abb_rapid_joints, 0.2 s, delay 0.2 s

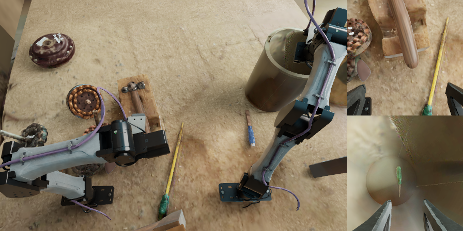R joints -27 120 139 -74 1 -13, 447 -540 313, 50 -26 -82, -28 -95 13, 34. L joints -78 83 86 -88 -28 -78, 130 81 263, 47 2 -88, 2 -100 -1, 89. Camera -119 -30 904, 48 -1 -88, -2 -100 -1
T_ROB_R: MoveAbsJ [-26.9,120.4,139.4,-74.4,0.6,-13.1], vmax, fine, tool0;
T_ROB_R: g_MoveTo 34.5;
T_ROB_L: MoveAbsJ [-78.3,83.2,86.3,-87.7,-28.0,-77.6], vmax, fine, tool0;
T_ROB_L: g_MoveTo 89.3;

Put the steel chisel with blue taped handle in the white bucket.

T_ROB_R: MoveAbsJ [-28.4,98.8,116.4,-69.6,-3.5,-12.3], vmax, fine, tool0;
T_ROB_R: g_MoveTo 36.4;
T_ROB_L: g_MoveTo 89.6;
